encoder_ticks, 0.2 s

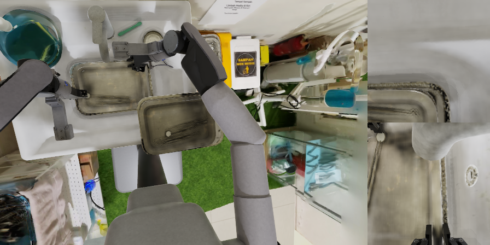R joints 68 6 -96 -32 39 8 60, 505 49 -42, -10 57 -82, 99 4 -10, 15. L joints -89 41 126 -77 21 -50 -43, 385 242 -46, -18 -7 -98, -4 100 -6, 18. Camera 397 20 738, -17 -21 -96, -4 -97 22
2816,2114,961,1687,2488,2142,2735,15,1040,2515,3482,1173,2290,1480,1561,18

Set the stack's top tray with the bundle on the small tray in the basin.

2807,2099,957,1714,2484,2131,2736,30,1055,2507,3480,1186,2297,1486,1570,31
